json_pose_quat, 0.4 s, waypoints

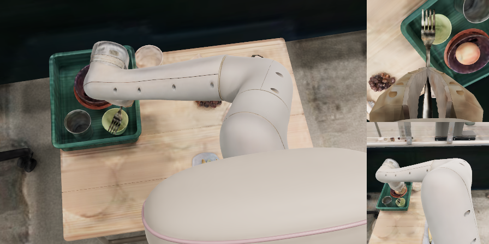R 627 163 216, 21 -3 -98, 61 78 11, 7. Camera 54 110 1362, 38 -8 -92, -20 -98 0
{"arm": {"position": [0.627, 0.163, 0.216], "rotation": [0.104, 0.329, 0.938, 0.022], "gripper": 0.007}}

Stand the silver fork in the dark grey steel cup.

{"arm": {"position": [0.669, 0.276, 0.236], "rotation": [0.222, 0.274, 0.934, -0.055], "gripper": 0.000}}
